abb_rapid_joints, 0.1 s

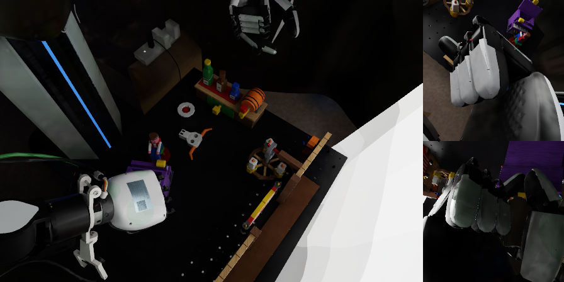R joints -10 -53 73 -118 44 55, 400 -165 111, -57 38 -73, -67 -73 15, 0, tips 38 84 66, 39 59 69, 24 75 5, 40 72 -8, 55 71 -20. L joints 10 -33 75 111 -77 68, 460 272 217, 84 -8 -54, -31 -89 -35, 38, tips 17 -104 82, 17 -40 84, 14 -73 18, 31 -74 7, 48 -74 -3. Camera 628 -214 665, -28 38 -88, 80 59 0
T_ROB_R: MoveAbsJ [-10.5,-53.0,73.3,-118.5,44.4,54.8], vmax, fine, tool0;
T_ROB_R: g_MoveTo 0.0;
T_ROB_R: Set_thumb [38.4,83.6,65.8];
T_ROB_R: Set_index [38.6,59.2,69.3];
T_ROB_R: Set_middle [24.1,74.7,5.4];
T_ROB_R: Set_ring [39.9,72.1,-7.8];
T_ROB_R: Set_little [55.2,70.5,-19.6];
T_ROB_L: MoveAbsJ [10.4,-32.9,74.8,110.7,-77.1,68.0], vmax, fine, tool0;
T_ROB_L: g_MoveTo 37.9;
T_ROB_L: Set_thumb [16.8,-104.2,81.8];
T_ROB_L: Set_index [17.3,-39.9,83.6];
T_ROB_L: Set_middle [14.3,-73.2,17.8];
T_ROB_L: Set_ring [30.9,-73.5,7.4];
T_ROB_L: Set_little [47.8,-73.6,-2.8];

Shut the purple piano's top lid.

T_ROB_R: MoveAbsJ [-8.4,-52.7,70.0,-122.8,43.1,60.1], vmax, fine, tool0;
T_ROB_L: g_MoveTo 43.4;
T_ROB_L: Set_thumb [16.9,-103.6,81.7];
T_ROB_L: Set_index [17.3,-40.4,83.4];
T_ROB_L: Set_middle [14.2,-73.2,17.7];
